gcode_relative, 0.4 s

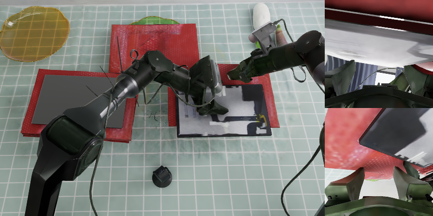R 456 -193 123, 28 56 -78, -68 69 25, 56. L 371 -138 122, -7 -82 -56, 99 3 -16, 89. Camera -8 1 813, 45 2 -89, 1 -100 -2

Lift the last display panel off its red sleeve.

T1 G91 G1 X-0.2 Y0.9 Z2.9 A0.7 B-0.2 C0.3 S56.4
T2 G91 G1 X12.3 Y2.1 Z24.1 A-0.2 B0.6 C1.2 S89.6
